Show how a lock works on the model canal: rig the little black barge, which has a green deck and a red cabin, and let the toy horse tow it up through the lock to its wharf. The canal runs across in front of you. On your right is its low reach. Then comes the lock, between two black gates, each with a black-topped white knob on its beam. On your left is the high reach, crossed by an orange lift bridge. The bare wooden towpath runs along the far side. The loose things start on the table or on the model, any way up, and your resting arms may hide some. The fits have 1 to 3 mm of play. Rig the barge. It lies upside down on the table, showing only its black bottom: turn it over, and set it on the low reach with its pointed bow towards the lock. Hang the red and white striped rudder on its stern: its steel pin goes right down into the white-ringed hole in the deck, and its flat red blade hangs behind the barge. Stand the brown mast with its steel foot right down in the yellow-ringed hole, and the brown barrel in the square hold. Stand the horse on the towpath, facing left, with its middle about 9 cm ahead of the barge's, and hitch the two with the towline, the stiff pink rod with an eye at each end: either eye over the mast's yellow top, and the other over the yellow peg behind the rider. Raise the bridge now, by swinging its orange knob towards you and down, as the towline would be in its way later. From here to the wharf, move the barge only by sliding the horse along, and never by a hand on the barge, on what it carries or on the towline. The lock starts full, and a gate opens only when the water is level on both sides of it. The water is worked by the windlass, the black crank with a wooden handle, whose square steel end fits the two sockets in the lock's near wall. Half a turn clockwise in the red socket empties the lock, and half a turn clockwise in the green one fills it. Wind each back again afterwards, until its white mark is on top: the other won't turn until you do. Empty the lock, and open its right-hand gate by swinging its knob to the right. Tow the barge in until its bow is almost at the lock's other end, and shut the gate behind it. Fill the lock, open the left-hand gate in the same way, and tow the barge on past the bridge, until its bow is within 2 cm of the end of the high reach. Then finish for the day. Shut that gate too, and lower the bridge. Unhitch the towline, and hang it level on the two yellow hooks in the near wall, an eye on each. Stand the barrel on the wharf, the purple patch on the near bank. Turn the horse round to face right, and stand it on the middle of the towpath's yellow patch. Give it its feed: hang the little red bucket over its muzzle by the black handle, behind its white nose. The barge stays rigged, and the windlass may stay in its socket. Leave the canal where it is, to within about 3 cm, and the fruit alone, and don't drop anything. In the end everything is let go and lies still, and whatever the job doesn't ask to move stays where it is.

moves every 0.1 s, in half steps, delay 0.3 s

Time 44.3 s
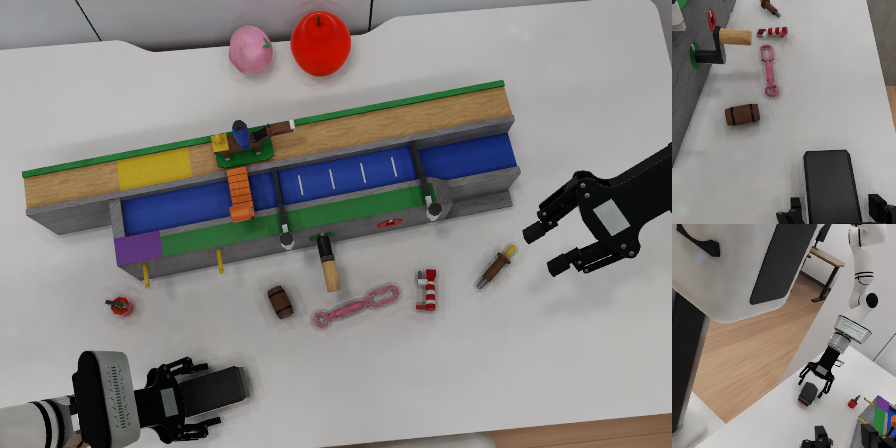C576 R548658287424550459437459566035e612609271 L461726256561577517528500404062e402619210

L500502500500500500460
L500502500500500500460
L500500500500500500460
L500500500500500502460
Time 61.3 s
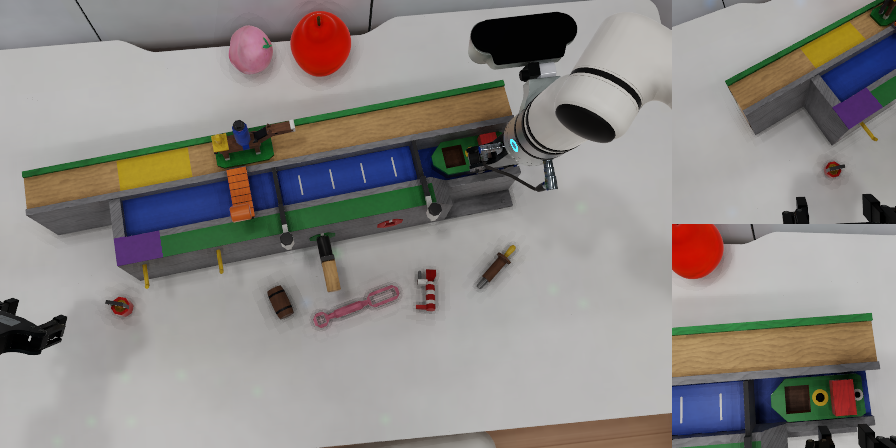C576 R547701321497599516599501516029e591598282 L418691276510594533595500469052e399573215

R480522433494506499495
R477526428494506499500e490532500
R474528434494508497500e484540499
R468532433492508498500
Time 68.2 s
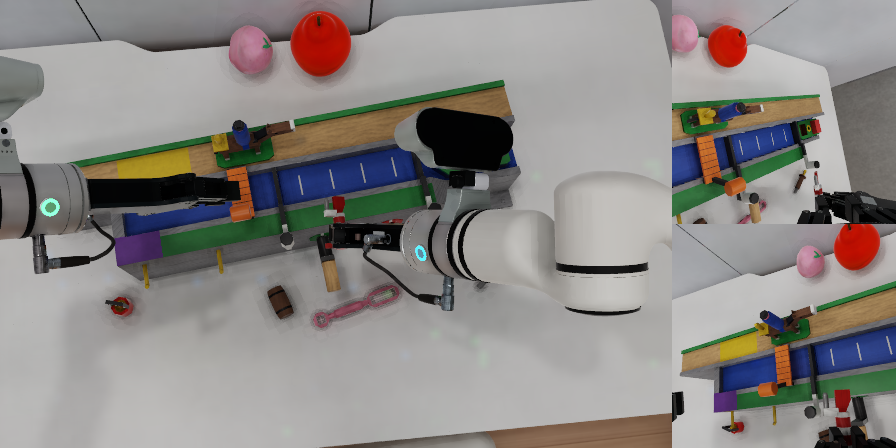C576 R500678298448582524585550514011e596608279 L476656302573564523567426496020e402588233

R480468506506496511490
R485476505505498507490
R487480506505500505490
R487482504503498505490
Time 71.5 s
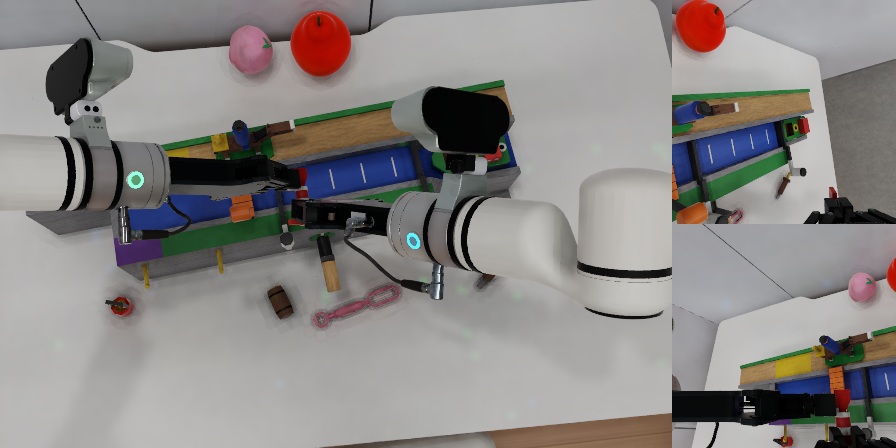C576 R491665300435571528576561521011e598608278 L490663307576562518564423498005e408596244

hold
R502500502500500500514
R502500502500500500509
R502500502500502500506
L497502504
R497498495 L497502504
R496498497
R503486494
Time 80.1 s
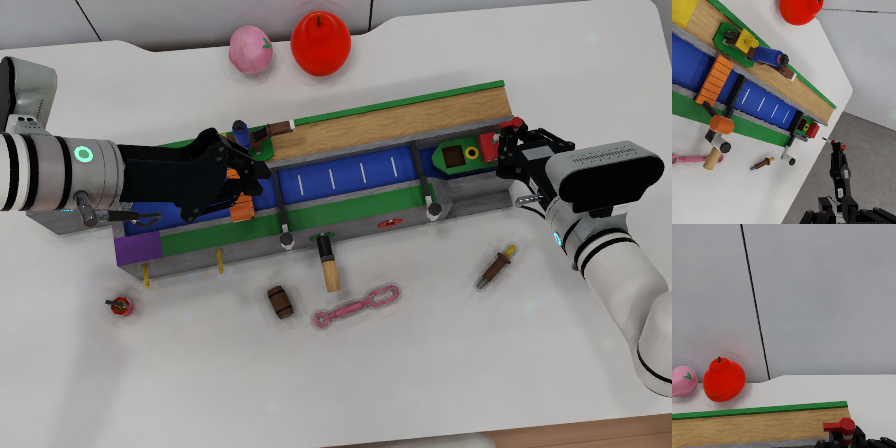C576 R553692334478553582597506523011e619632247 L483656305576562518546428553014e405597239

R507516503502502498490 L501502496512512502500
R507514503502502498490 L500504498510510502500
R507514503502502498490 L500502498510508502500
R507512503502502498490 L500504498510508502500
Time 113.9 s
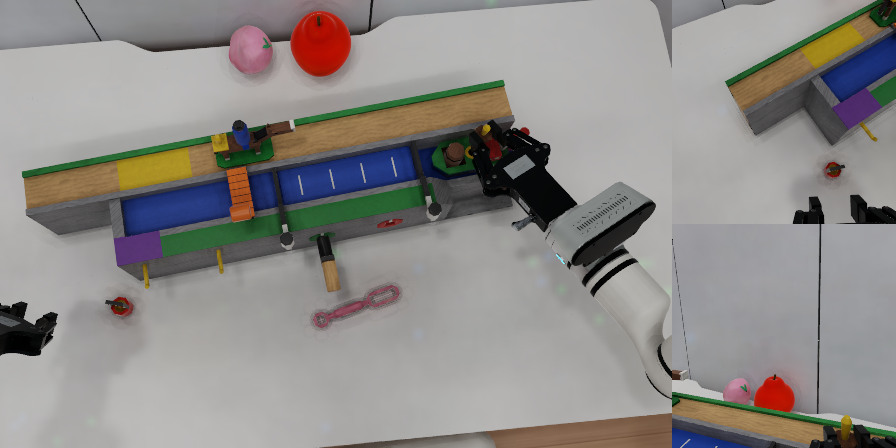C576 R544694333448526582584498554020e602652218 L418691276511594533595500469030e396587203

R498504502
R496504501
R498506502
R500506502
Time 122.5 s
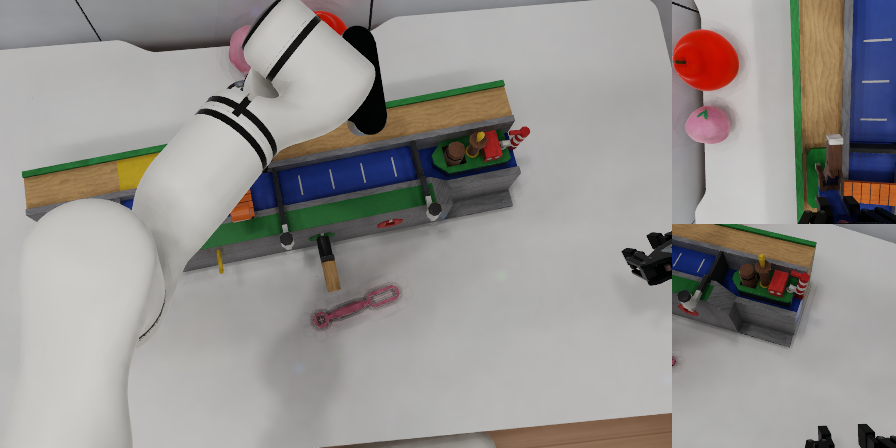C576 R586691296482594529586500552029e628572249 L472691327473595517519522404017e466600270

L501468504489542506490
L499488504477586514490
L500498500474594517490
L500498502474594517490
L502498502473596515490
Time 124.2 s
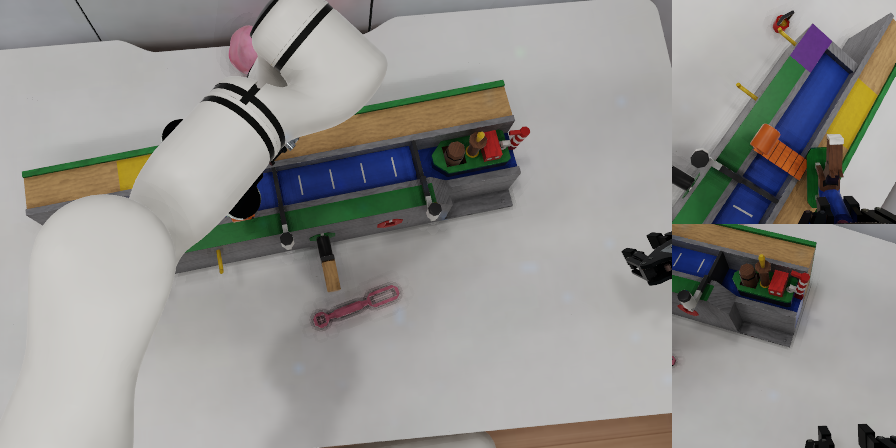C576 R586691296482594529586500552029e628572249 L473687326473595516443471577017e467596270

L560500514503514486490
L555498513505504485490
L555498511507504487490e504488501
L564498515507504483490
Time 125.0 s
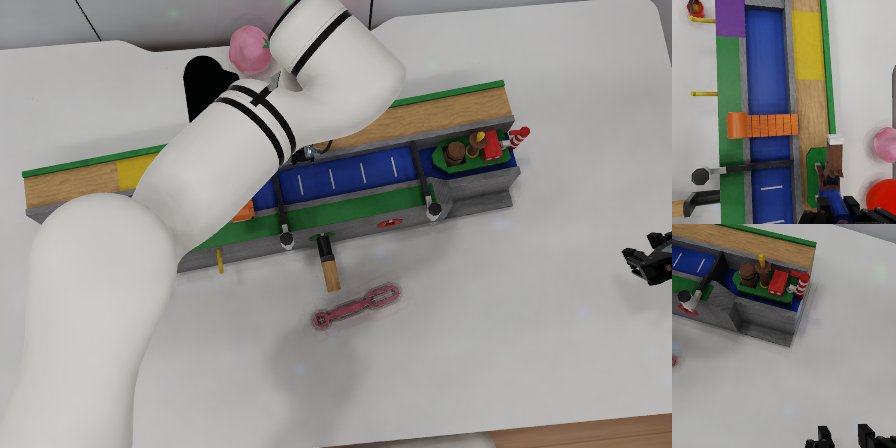C576 R586691296482594529586500552029e628572249 L488687329488597522481476595017e468594270

L549502510505504487490
L563502512505504485490
L545504509504502489490
L538504505504502491490
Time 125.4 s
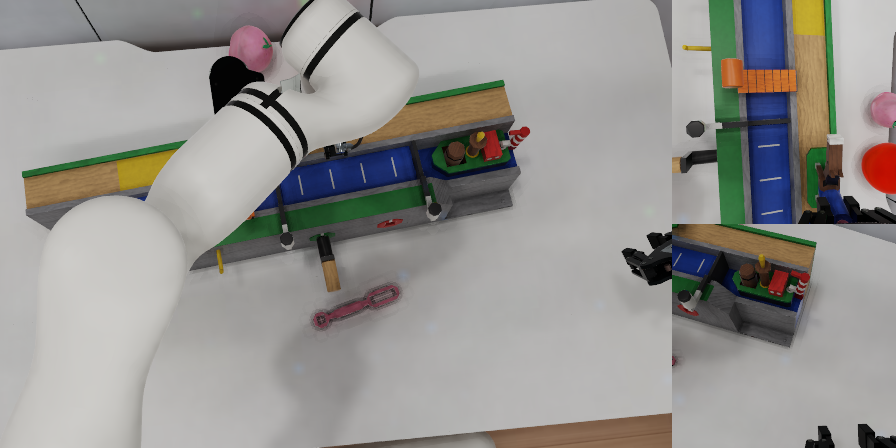C576 R586691296482594529586500552029e628572249 L500687332499597526481474595017e470595270

L539504508504502489490
L539506510504502491490
L524504505501502494490
L522502502501502494490
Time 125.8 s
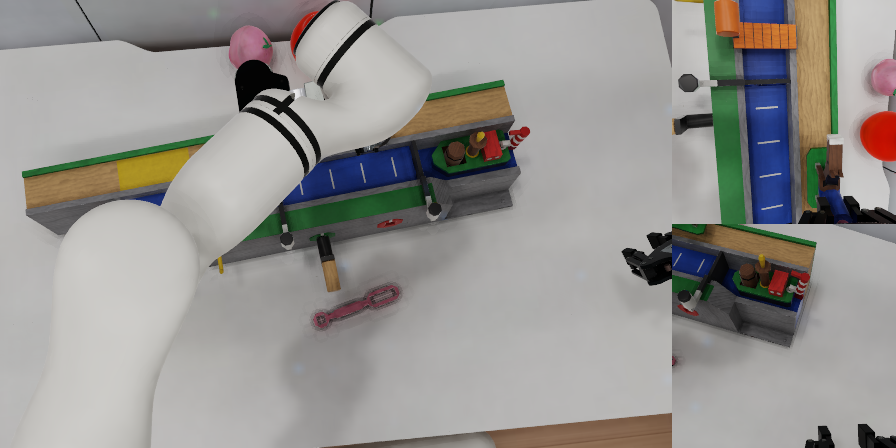C576 R586691296482594529586500552029e628572249 L508687333506596528481473594017e471596269

L524502505501502494490
L521502506501502494490
L520502504503500494490
L518502503
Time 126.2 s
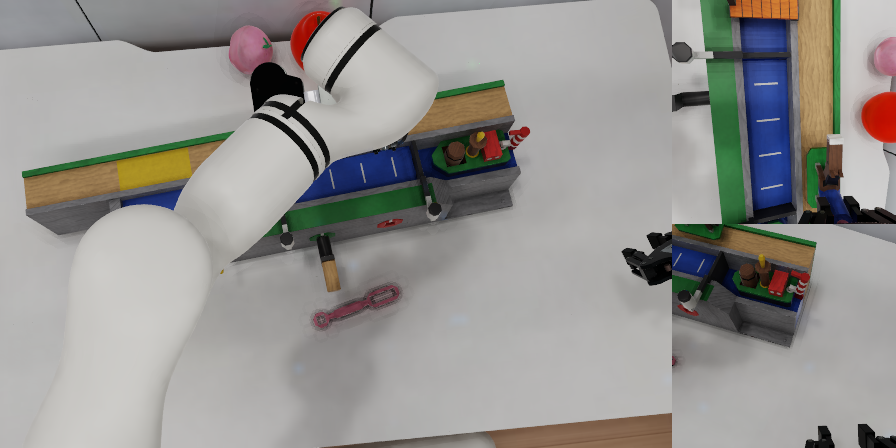C576 R586691296482594529586500552029e628572249 L513688334511595529481473594017e473598269

L513502505501502496490
L515500505
L516500503501500496490
L510500500e496494501
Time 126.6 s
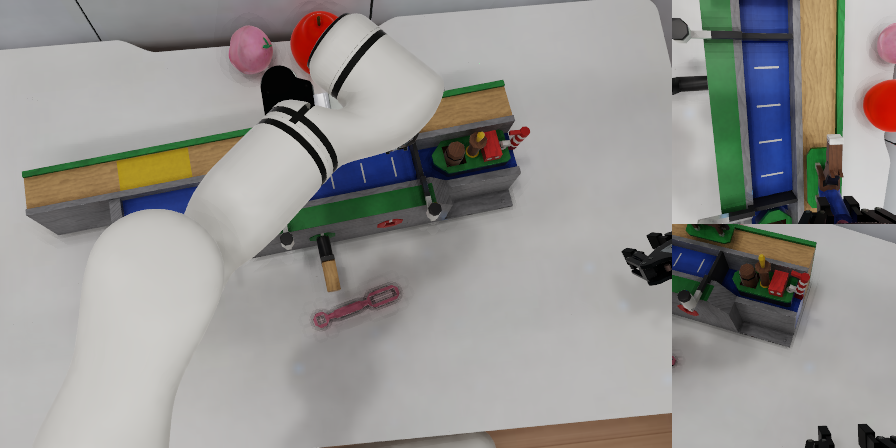C576 R586691296482594529586500552029e628572249 L517689335514594530481473594017e475599268

L504498501e491492502
L503494505
L501494504
L502498502
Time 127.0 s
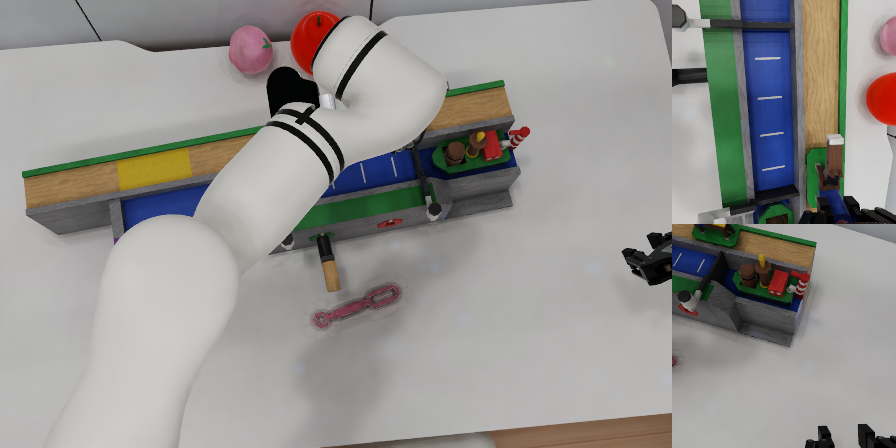C576 R586691296482594529586500552029e628572249 L519690335516594530480473594017e476599268

hold
hold
hold
hold
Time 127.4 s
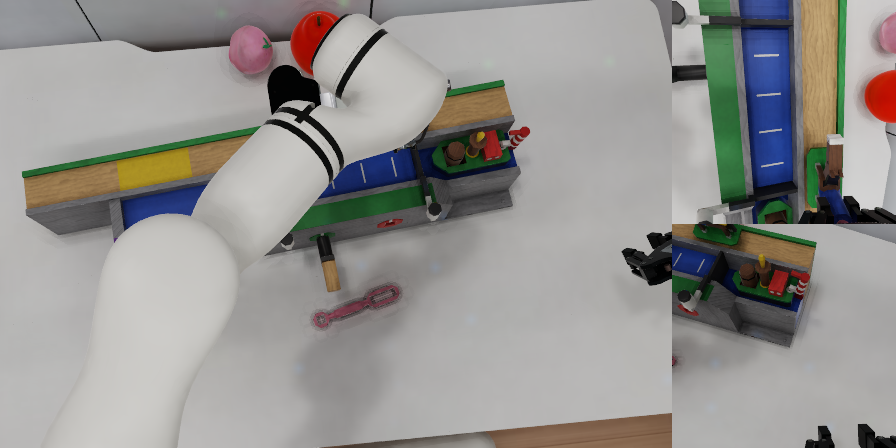C576 R586691296482594529586500552029e628572249 L519689335516594530480473594017e476599268

hold
L500504500
L498508502502502500490
L496510501e487504504
L493508503
L495506503
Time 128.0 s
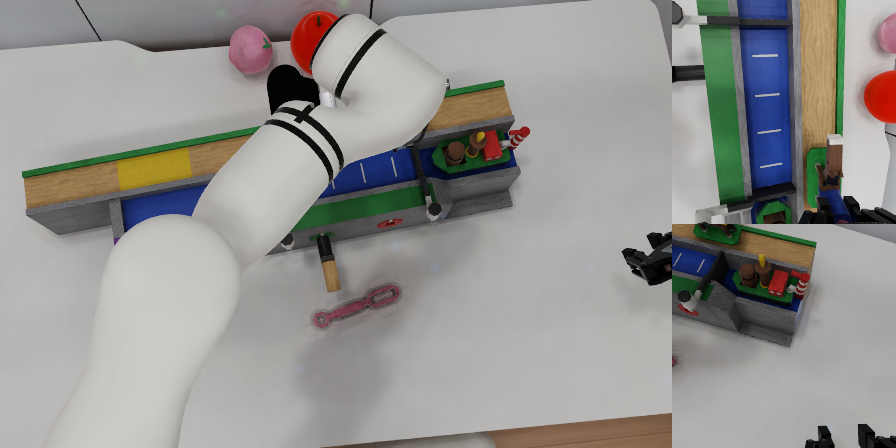C576 R586691296482594529586500552029e628572249 L519689335516594531481473594017e476599268

L500506502
L500504500
Le493498503
hold
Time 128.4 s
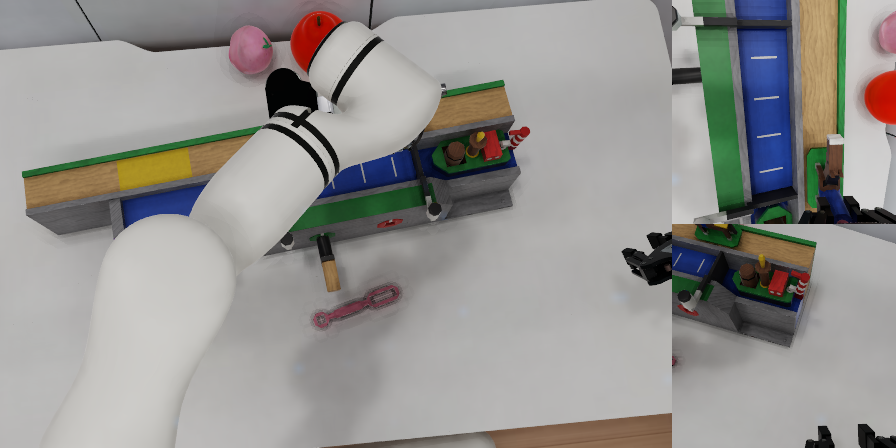C576 R586691296482594529586500552029e628572249 L519691336516594531481472594017e475600268

hold
L500500500
hold
hold
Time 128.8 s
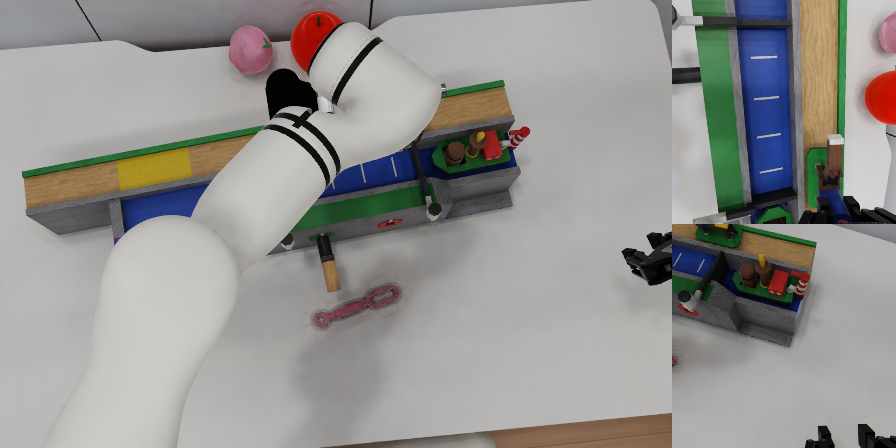C576 R586691296482594529586500552029e628572249 L519691336516594531481472594017e475600268

L500500500500500500540
L500500500500500500540
L500500500500500500539
L500500500500500500519
L500500500500500500506
hold
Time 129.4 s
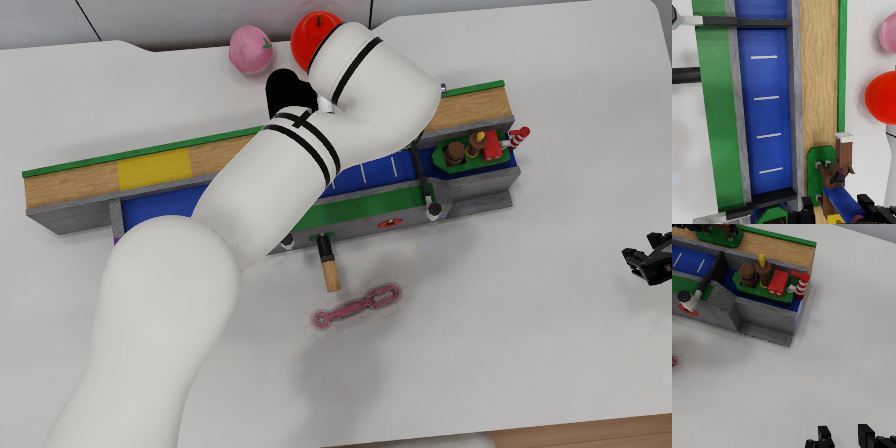C576 R586691296482594529586500552029e628572249 L519691336516594531481472594056e475600268

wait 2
R472510497500484502490 L500492500
R444522493497468504490 L500486500
R454518497497478504494 L498486502
R455516499497480504500e503538517 L498480502
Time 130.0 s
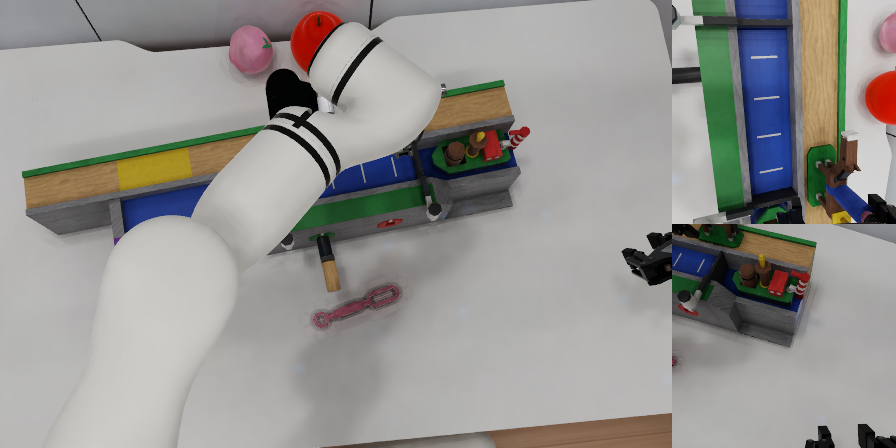C576 R585692296481594528583500556026e628573250 L519691336516594531481472594061e475600268

R444522495495470503500e502550521 L498470502
R456518496495480503500 L497474504
R456520496497480504500 L494472501
R442522495499468506500 L491466494500502502500
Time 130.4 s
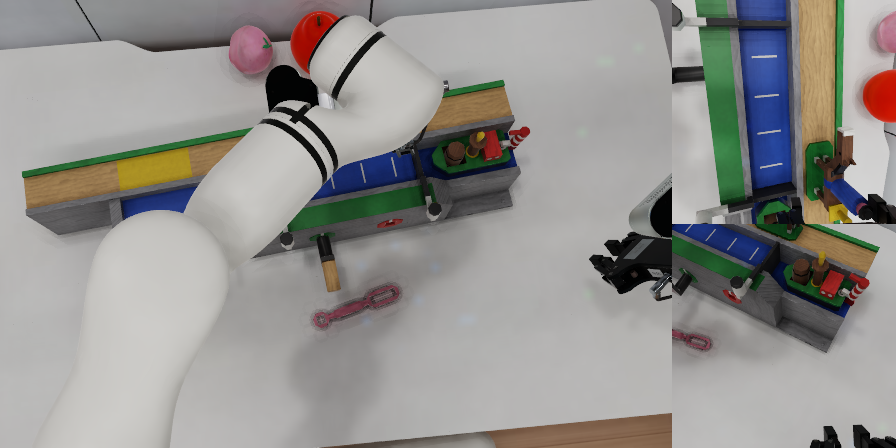C576 R573696294473594521569504572020e627579255 L519687335516594531481472594061e474597269

R454516495499478506500e498544512 L490474500
R456518498499480506500e498550510 L475480493503508505500
R444526493499470506500 L459482480503514507500
R456518496497480506500 L459484492503508505500
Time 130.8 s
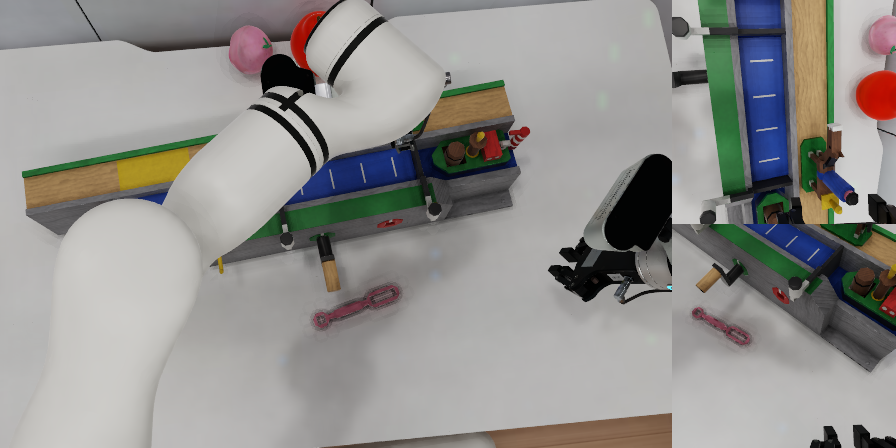C576 R565699293467593515557506582020e626586259 L518683335516594531482472594061e471594269

R460514498499482506500 L451490490505508505500
R453518499501478506500 L442498473505516507500
R450518496501478506500 L434498475504516509500
R452516497500478508500 L431496478504516509500
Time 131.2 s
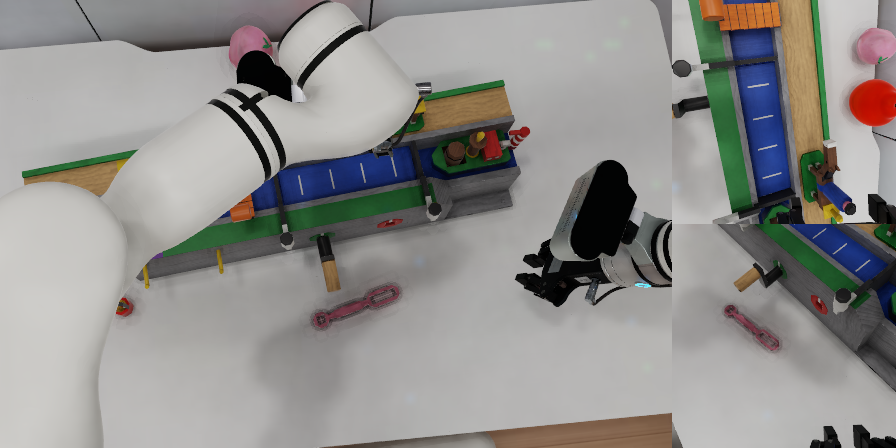C576 R555703292462592508540509591020e623595262 L512680330515594531493470595061e460589270

R452518497500476508500e482548509 L434496473504518509500
R452518497500478508500 L428498470504518509500
R470512496499488506500 L454496485503510507500
R470512496501488506500 L452498487503510507500
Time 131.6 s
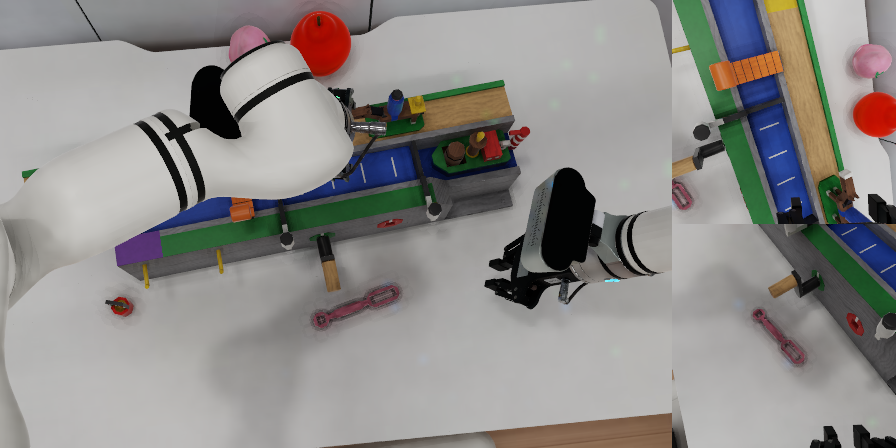C576 R545707291456590501522509597020e620602265 L499680323513594531508468594061e448585269

R460516496503480507500 L444498473504518509500
R451520492500478508500 L427500467504518511500
R468512498501488506500 L454496485503510505500
R470510498501488506500 L454498485503508505500
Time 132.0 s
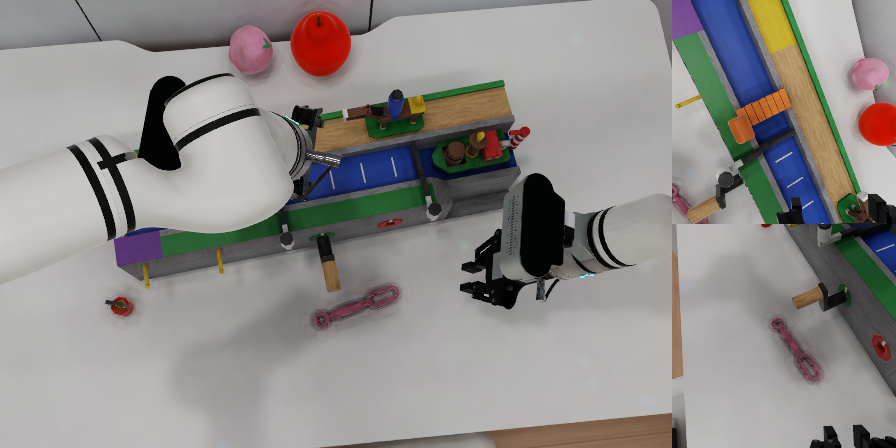C576 R539709290453588497511509599020e617609266 L491680319512594532519466592061e440582266

R460514498502480509500 L444498473502516509500
R450518496502480511500 L429500466502518511500e441498466
R468512498500488508500 L454498483503510507500e460506476
R468512496500488508500 L449504480500508508500
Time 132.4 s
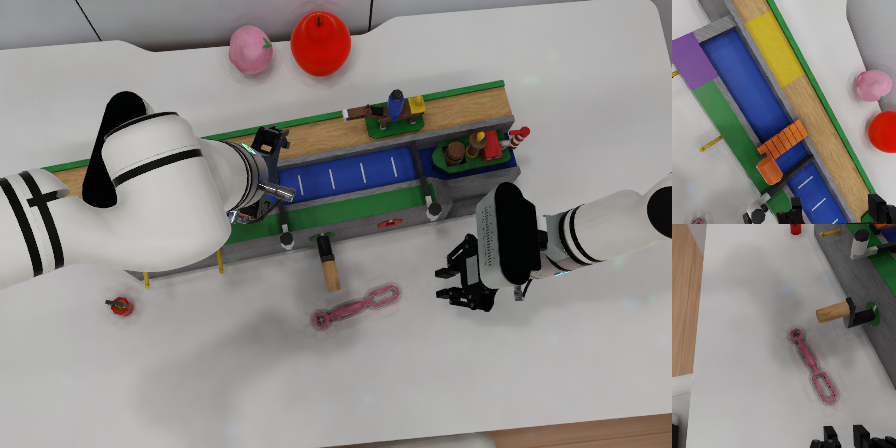C576 R531713289448585491495508600020e611616268 L479680312510594532533467588061e430579261

R460516498502482509500 L443502471502516509500
R450518494502480511500 L429502468504518509500
R468510498501488506500e472530497 L453500481503510507500
R468510496500488508500e470530496 L455500481503510507500
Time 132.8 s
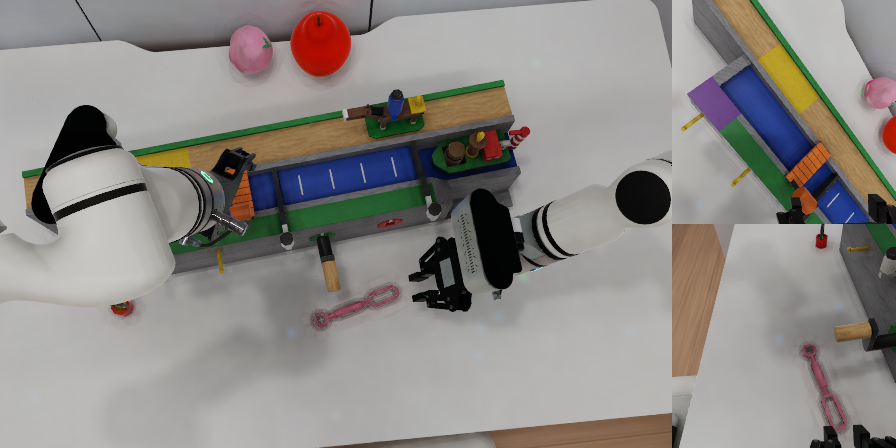C576 R523716288445582485482505598020e605622269 L470680307509594532545467583061e422578256

R458514494504482511500 L446502473502518509500
R451520492504482513500 L427506466502516511500e455496448
R468510498500490508500 L453502481501508506500e470504466
R490504500 L450508476501508506500
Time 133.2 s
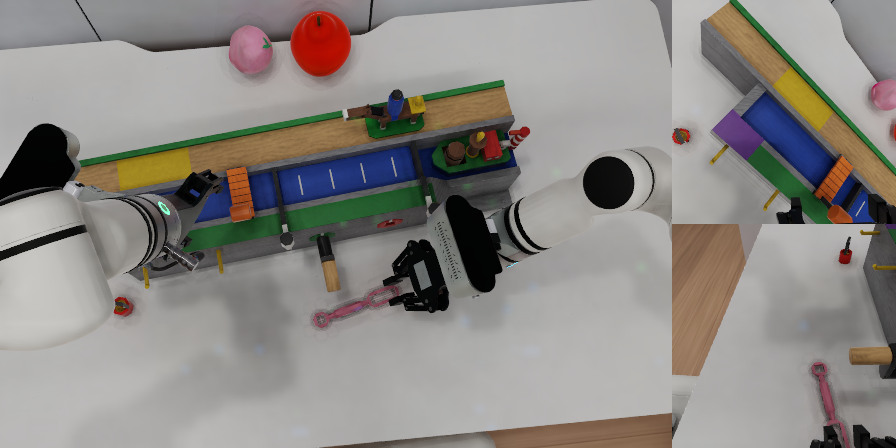C576 R517718287442579481471502596020e599628269 L461681302508594533554468578061e416576250

L445508471502516509500
L430512462502516511500
L455504479501508506500
L453508479501510506500
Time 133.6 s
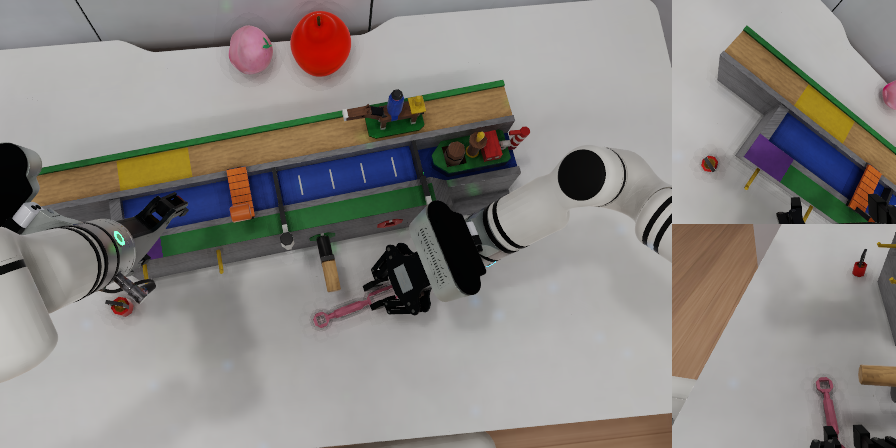C576 R512720286440577478465500594020e592631270 L449682296506594533566471569061e409575241

L446510473502518509500e478500455
L433514465500514510500e477500451
L454512473499506506500
L463510479501506506500
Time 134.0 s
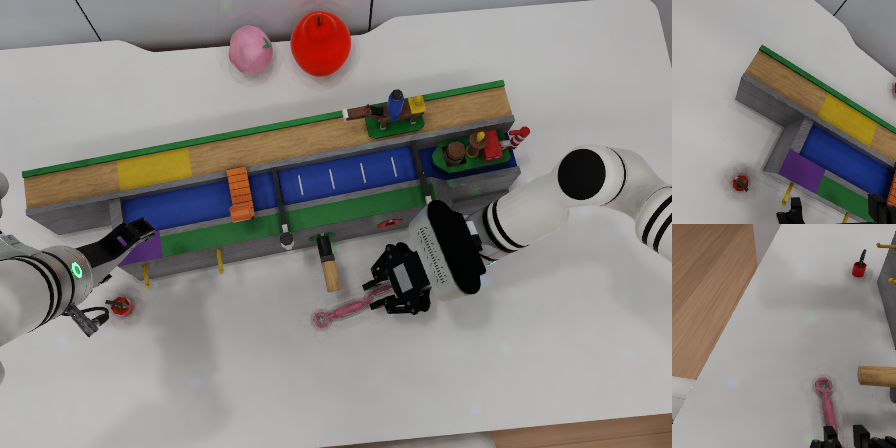C576 R512720287440577478465500594020e592631270 L440684291505594534575474561061e405573234

L469510484501510506500
L467510481499508504500
L474506489502506502500
L476504489501504504500e492506480
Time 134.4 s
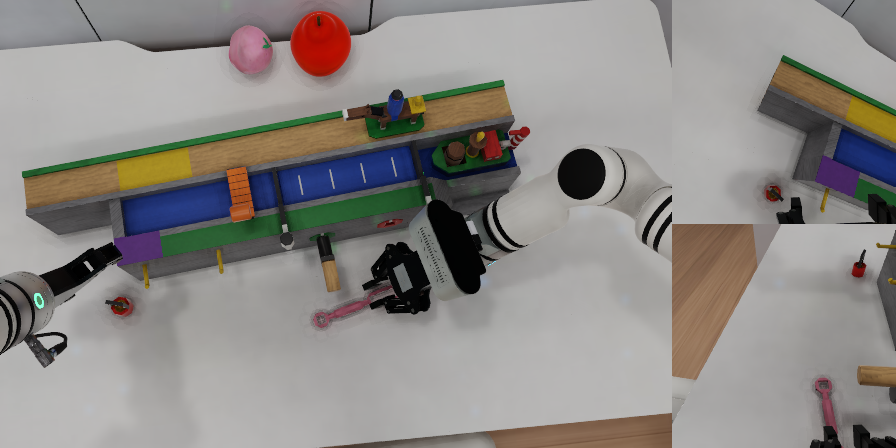C576 R512720287440577478465500594020e592631270 L432687286503594534581478555061e403573228

L482504490e491508482
L482508486498502502500
L484506489500504502500
L483502493502502502500
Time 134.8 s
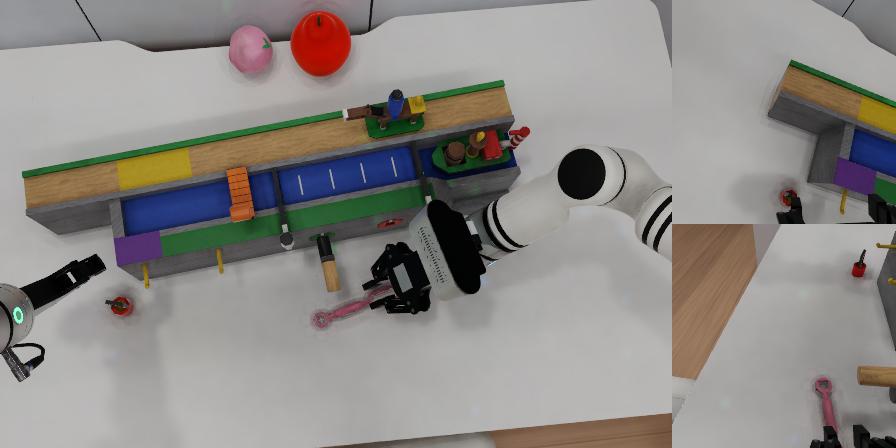C576 R512720287440577478465500594020e592631270 L428687284502594535583479552061e401573224

L483504491499502504500
L491502494
L496500499
hold
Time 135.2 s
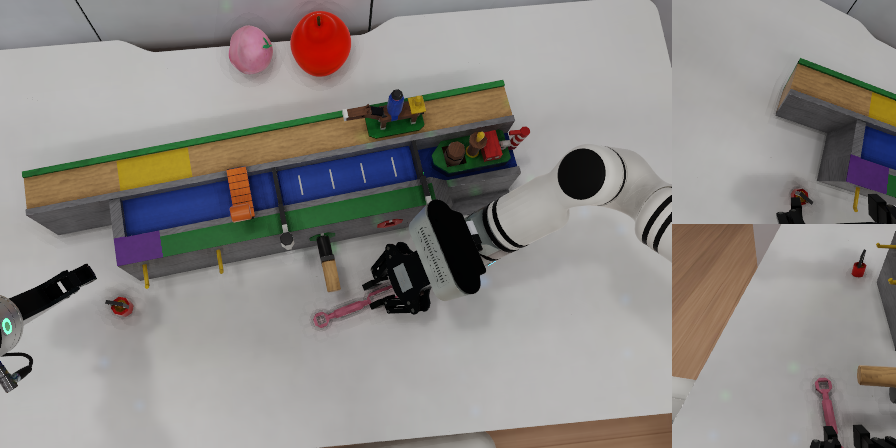C576 R512720287440577478465500594020e592631270 L425688282502594534585480550061e401573223

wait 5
R487516495
R477528492
R480526490
R485522491
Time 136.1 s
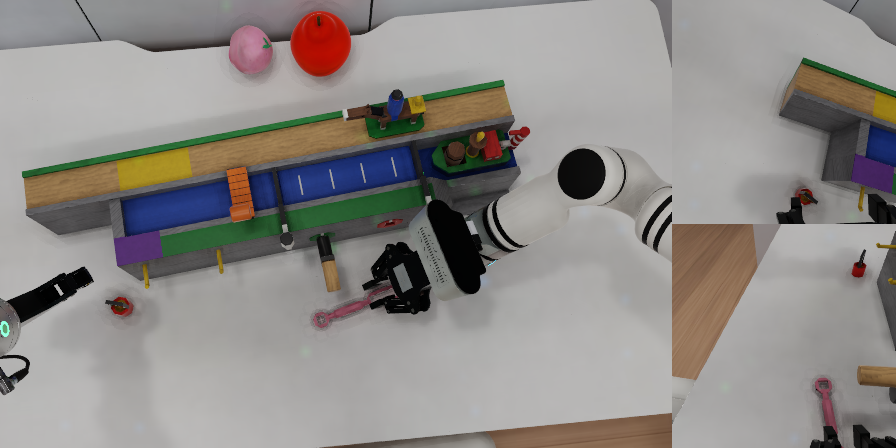C576 R511721287440577478465500594020e591632269 L425689282501594534585481549061e401573223

R487520493
R489518494
R491516494
R494512497
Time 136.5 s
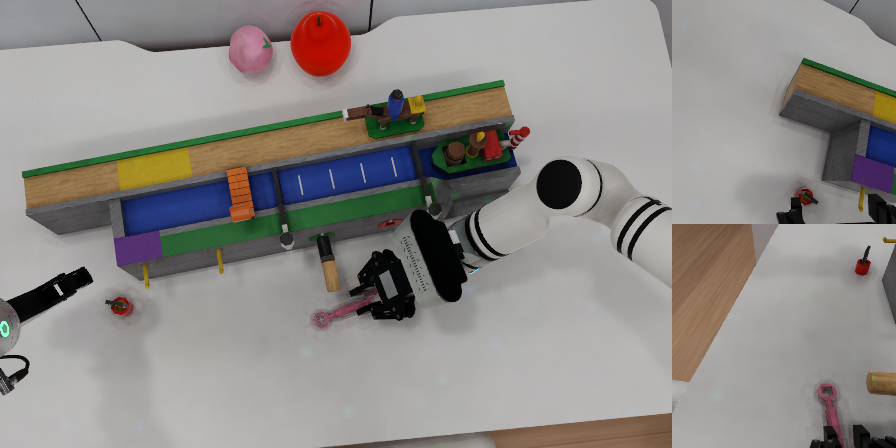C576 R507725285439576478465500594020e587634269 L425688282501594534585481549061e401573223

R494512497
R493512497
R491512496
R492510498
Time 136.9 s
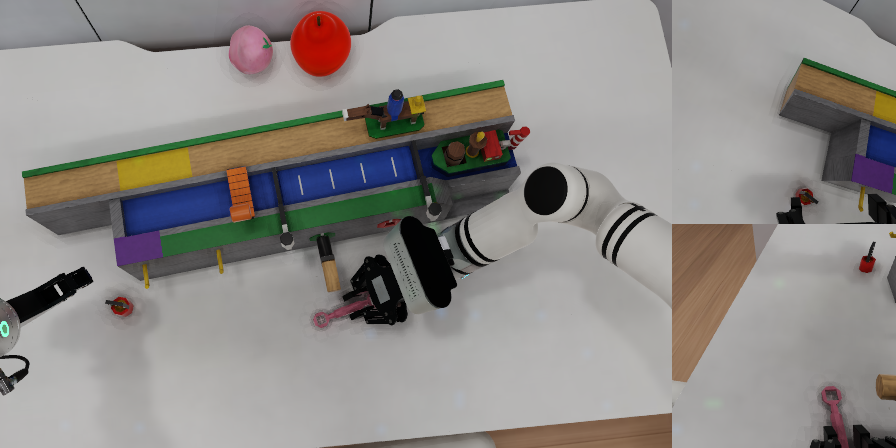C576 R505727284440576478465500594020e584635268 L425689282501594534585481550061e401573223

R496504501500500500481
R498500502502500500481
R500500500500500500491
R504502499500500500491
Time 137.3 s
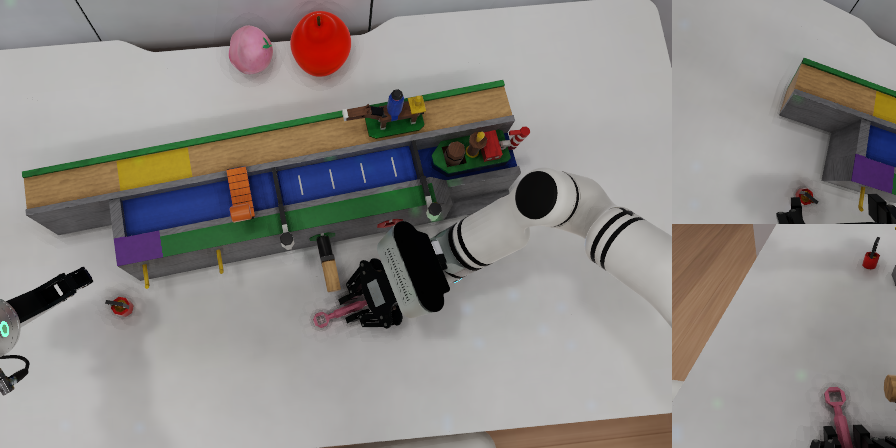C576 R504729284440577477465500594015e582636268 L425689282501594534585481550061e401573223

R504502501500500498491
hold
hold
hold
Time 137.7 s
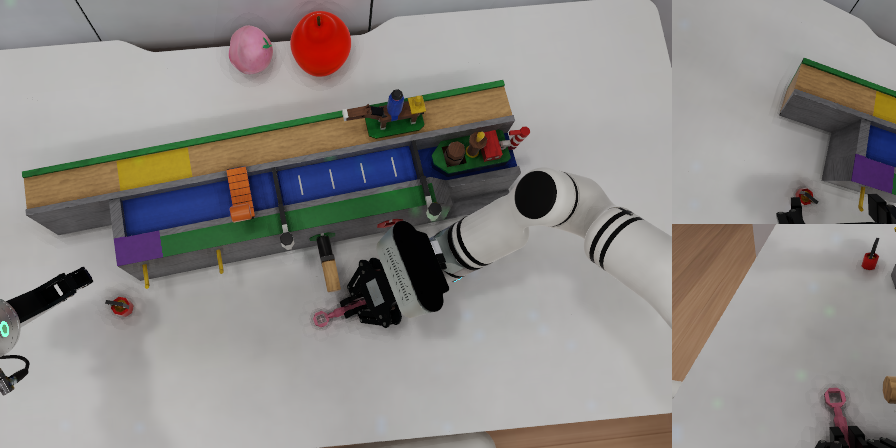C576 R504729284440576478465500594010e582636268 L425689282501594534585481550061e401573223

hold
R500486498
R500470498
R511454498502504502491
R521448496502510502491
R533434496502516502491
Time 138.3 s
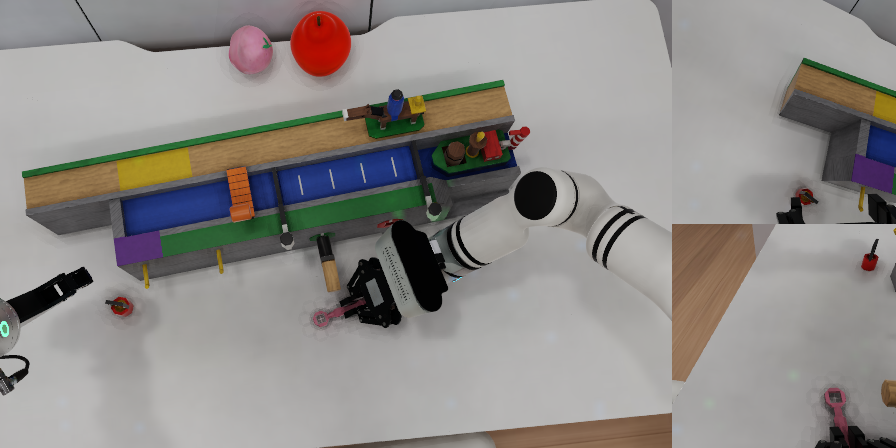C576 R504726283440577478465500594010e586634268 L425689282501594534585481550061e401573223

R541424500503520505491
R549414511505522507491e600460468
R553412519503526507491e593458461
R550410534503528507491
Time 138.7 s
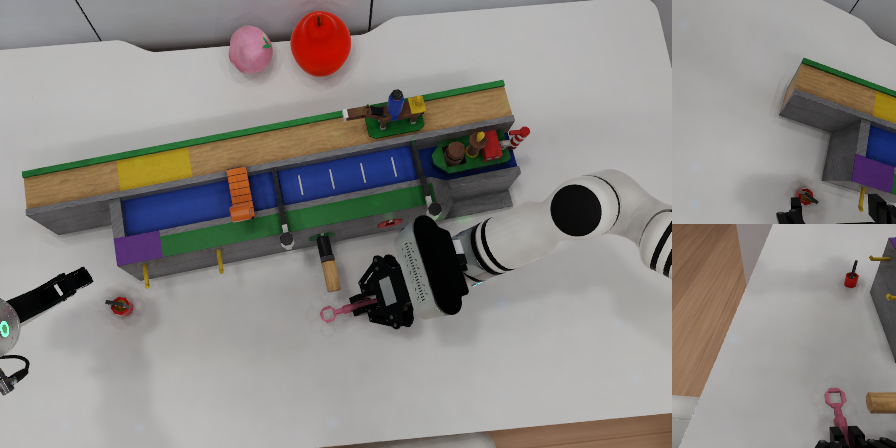C576 R508715283437576484475499597010e599629268 L425689282501594534585481550061e401573223

R551414542505526507491
R549420560505526507491
R548428566502526509491
R540444569500524508491e525488476
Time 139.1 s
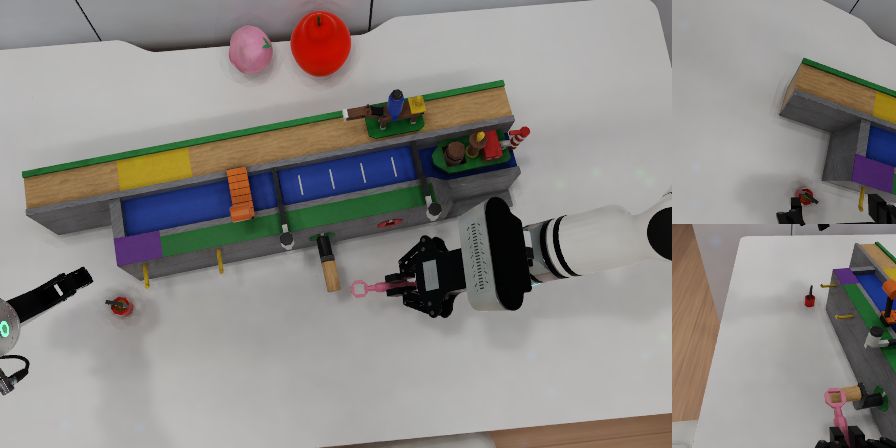C576 R518695289431572500495496600010e617620261 L425689282501594534585481550061e401573223

R533462563501520506491
R527470558499520506491
R524480564499520506491
R523488570500520508491
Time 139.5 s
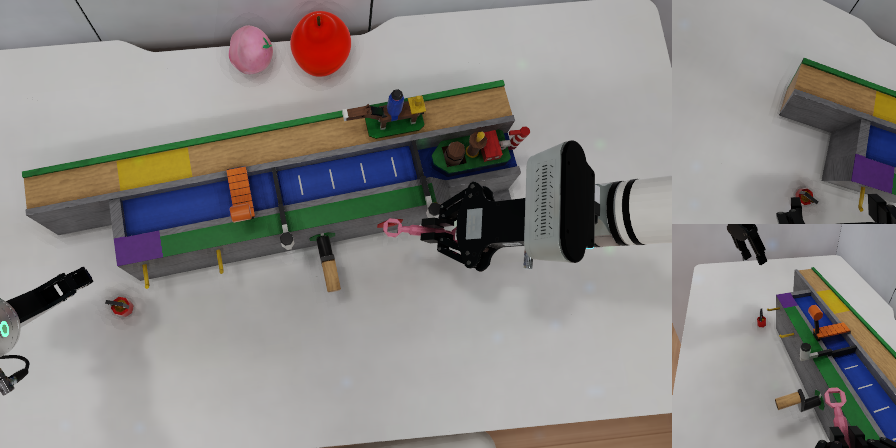C576 R526683302428568512512495599010e623615257 L425689282501594534585481550061e401573223

R520492567500518508491e491526496
R516504566498518510491
R509514567498518510491
R508518563498516508491
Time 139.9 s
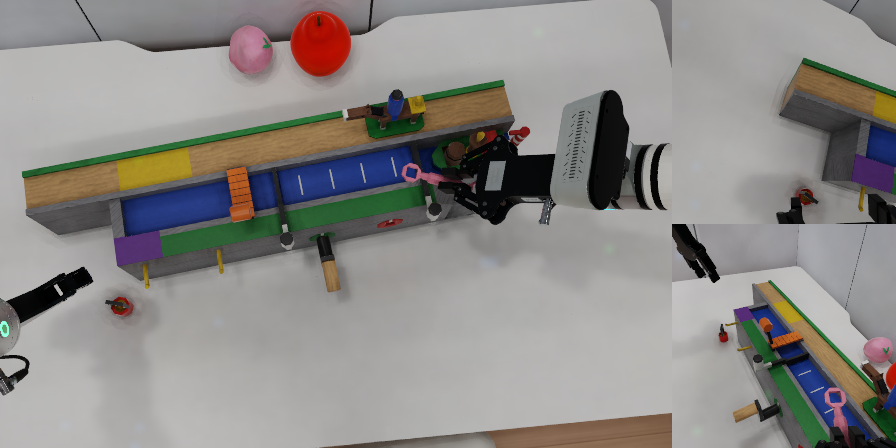C576 R530679316427564522525496597010e623616256 L425689282501594534585481550061e401573223

R503506539499510506491
R500510531499508506491
R498514530499508504491
R500516531499508504491
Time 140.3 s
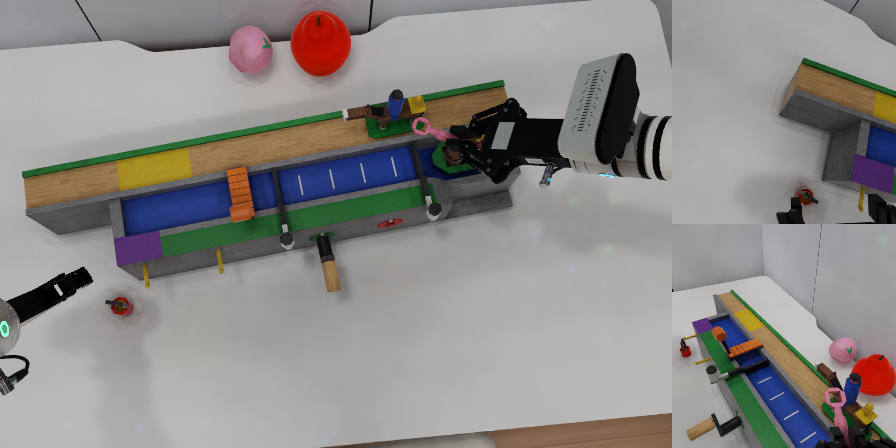C576 R533682327426561529535498594010e619622257 L425689282501594534585481550061e401573223

R499512524501506504491e481522502
R501510518499506504491
R499508514
R501508515500504502491
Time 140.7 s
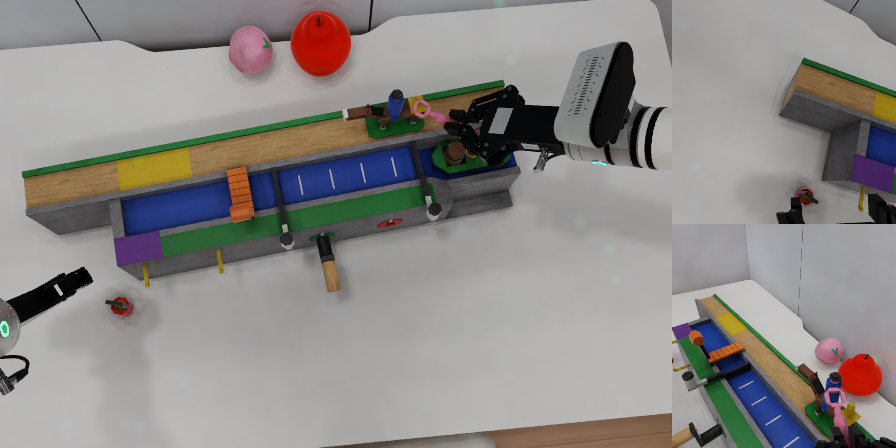C576 R533685332426559532538498592010e617624258 L425689282501594534585481550061e401573223

R499504514
R499506514499504504491
R499506514
R498504508
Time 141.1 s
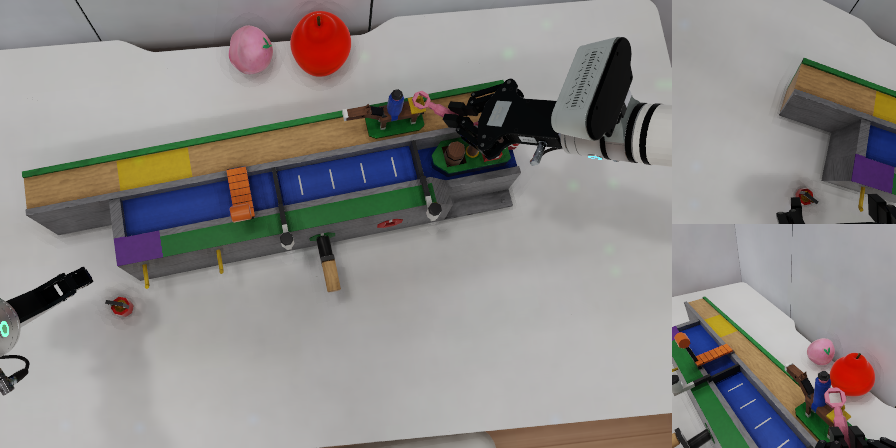C576 R533686335426558534541499591010e614627259 L425689282501594534585481550061e401573223

hold
hold
hold
hold
